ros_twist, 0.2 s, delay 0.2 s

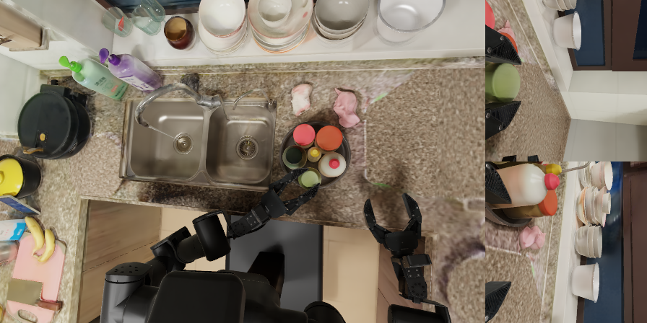R 288 -405 172, 94 24 -26, 25 -97 0, 93. L 320 -186 243, 62 -76 -18, -77 -63 1, 48. Camera 319 -170 1019, 5 24 -97, 7 -97 -23

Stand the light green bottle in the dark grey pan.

right_twist: {linear: {x: 0.000, y: 0.000, z: 0.000}, angular: {x: 0.00, y: 0.00, z: 0.00}}
right_gripper: {position: 0.093}
left_twist: {linear: {x: 0.041, y: -0.007, z: -0.016}, angular: {x: 0.00, y: 0.00, z: 0.00}}
left_gripper: {position: 0.003}
